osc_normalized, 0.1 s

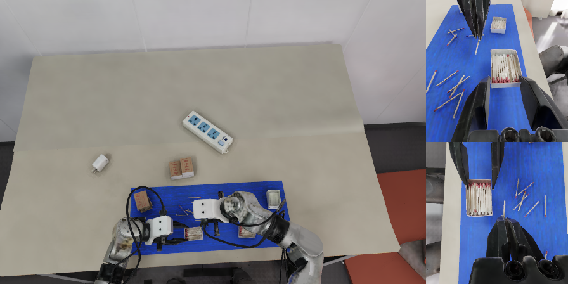R 279 32 76, -3 55 -83, 100 9 3, 1. L 242 90 55, 5 -88 -48, -100 -6 1, 31. Camera 60 19 1020, 44 -1 -90, 0 -100 1

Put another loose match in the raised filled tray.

[-0.009, 0.019, -0.002, 0.000, -0.003, 0.038, 0.99, 0.000, 0.000, 0.000, 0.000, 0.000, 0.000, 0.27]
